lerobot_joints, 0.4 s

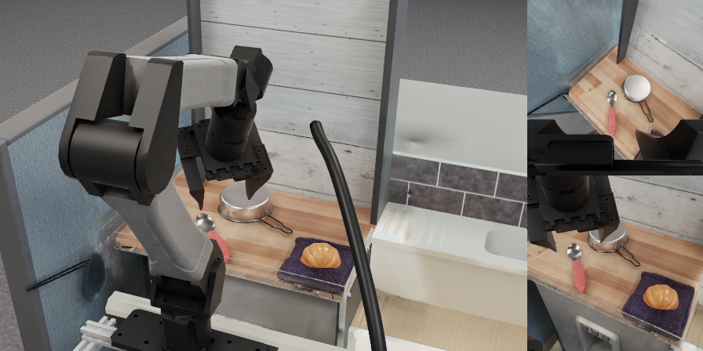R joints 2 60 42 -44 -20 -35, 222 44 101, 44 37 -82, 67 -74 2, 74. Camera -602 -344 647, 81 32 -49, 37 -93 0
{"j1.pos": 2.3, "j2.pos": 59.7, "j3.pos": 42.0, "j4.pos": -43.6, "j5.pos": -20.4, "j6.pos": -35.0, "grip.pos": 100}

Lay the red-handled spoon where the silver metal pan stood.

{"j1.pos": 1.9, "j2.pos": 58.7, "j3.pos": 41.8, "j4.pos": -45.9, "j5.pos": -21.8, "j6.pos": -35.2, "grip.pos": 100}
